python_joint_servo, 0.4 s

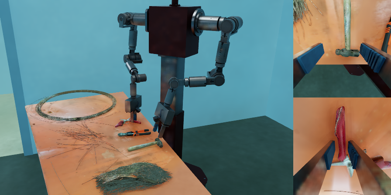R joints 91 -84 30 74 3 -69 144, 111 -227 19, 1 0 -100, 100 8 1, 26. L joints -87 -97 147 -82 14 69 -24, 306 101 98, 26 -18 -95, -57 -82 1, 73. Torso joints 376. Base. Head -33 57. Camera 1517 881 839, -77 -54 -34, -58 82 0
right.servo_j([1.581, -1.469, 0.525, 1.297, 0.059, -1.209, 2.520])
right.gripper.move(0.026)
left.servo_j([-1.514, -1.694, 2.558, -1.427, 0.239, 1.200, -0.422])
left.gripper.move(0.073)
torso.move(0.376)
base.move(0.000, 0.000, 0.000)
head.move(-0.569, 0.998)

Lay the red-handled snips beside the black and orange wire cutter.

right.servo_j([1.578, -1.468, 0.528, 1.317, 0.057, -1.226, 2.519])
right.gripper.move(0.039)
left.gripper.move(0.074)
